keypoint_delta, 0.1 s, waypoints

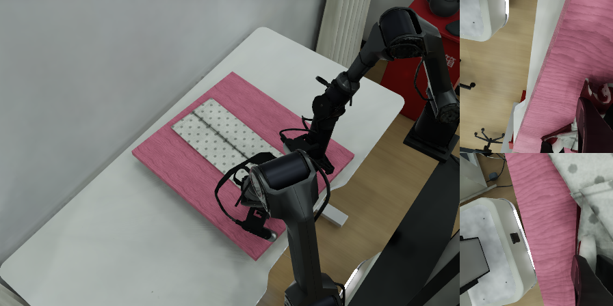R 197 1120 678, -17 92 -35, -53 21 82, 12. L 114 1121 582, 30 91 29, -85 12 51, 12. Camera 1222, -1 83 56, 100 1 0

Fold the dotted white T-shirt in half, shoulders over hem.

R525408462489508520491500512 L529411478506497502498499506
